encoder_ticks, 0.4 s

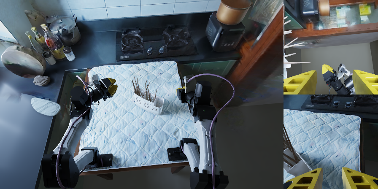R joints -10 44 53 -40 -19 -11, 265 -252 289, 85 18 -49, 20 -98 -1, 23. L joints -6 60 39 26 53 -91, 297 97 341, 52 -85 5, -7 2 100, 44. Camera -190 -18 958, 55 -2 -83, -8 -100 -3
1933,2549,2648,1592,1830,1926,23,1982,2731,2490,2349,2650,1008,44

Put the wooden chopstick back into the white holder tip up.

done
